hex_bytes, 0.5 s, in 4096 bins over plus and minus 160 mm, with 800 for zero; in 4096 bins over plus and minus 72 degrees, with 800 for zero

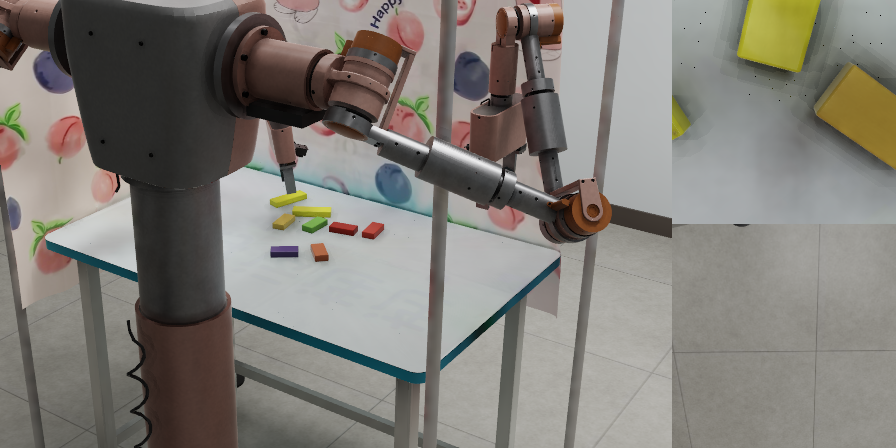R 270 690 1643, 0 100 -1, 58 1 81, 78. L -111 929 2276, 14 99 2, 19 -1 -98, 70. Camera 1015, 0 41 91, 100 0 0

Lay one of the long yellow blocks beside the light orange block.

8008008008008008000008D67FE8A57F37FE86F580
